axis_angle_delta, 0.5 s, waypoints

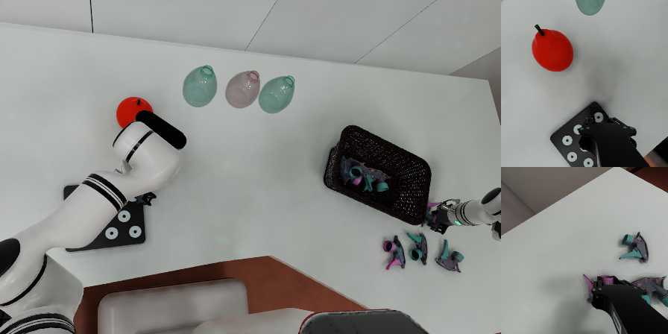R 219 -668 29, 3 -38 -92, -88 43 -20, 31. L 318 166 26, 0 0 -100, -58 -82 0, 24. Camera 158 207 861, 24 -35 -91, -10 -94 34

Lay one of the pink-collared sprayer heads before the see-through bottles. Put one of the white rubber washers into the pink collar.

right position: 0.3 0.1 8.9; rotation: -0.79 -0.61 0.00 0.6; gripper: 0.0
left position: 0.2 0.0 4.6; rotation: -0.63 -0.73 0.25 0.3; gripper: 2.1
